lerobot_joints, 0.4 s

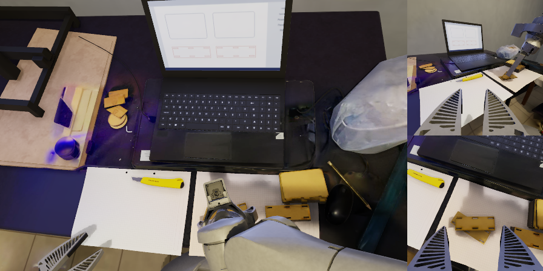R joints 31 -26 -128 -105 145 -19 -43, 501 -18 48, 28 11 -95, 39 -92 0, 115. L joints 119 16 -31 -121 -21 7 -47, 390 281 96, 80 -50 -33, -51 -86 5, 50. Camera 377 -95 812, 39 20 -90, 15 -98 -15
{"right_j1.pos": 31.5, "right_j2.pos": -25.8, "right_j3.pos": -127.5, "right_j4.pos": -104.6, "right_j5.pos": 144.5, "right_j6.pos": -18.9, "right_j7.pos": -43.4, "right_grip.pos": 96, "left_j1.pos": 118.5, "left_j2.pos": 16.3, "left_j3.pos": -30.6, "left_j4.pos": -121.2, "left_j5.pos": -21.0, "left_j6.pos": 7.1, "left_j7.pos": -46.9, "left_grip.pos": 41}

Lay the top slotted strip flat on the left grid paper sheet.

{"right_j1.pos": 31.5, "right_j2.pos": -26.0, "right_j3.pos": -127.9, "right_j4.pos": -104.7, "right_j5.pos": 144.4, "right_j6.pos": -18.8, "right_j7.pos": -43.4, "right_grip.pos": 96, "left_j1.pos": 118.5, "left_j2.pos": 16.3, "left_j3.pos": -30.6, "left_j4.pos": -121.2, "left_j5.pos": -21.0, "left_j6.pos": 7.1, "left_j7.pos": -46.9, "left_grip.pos": 42}
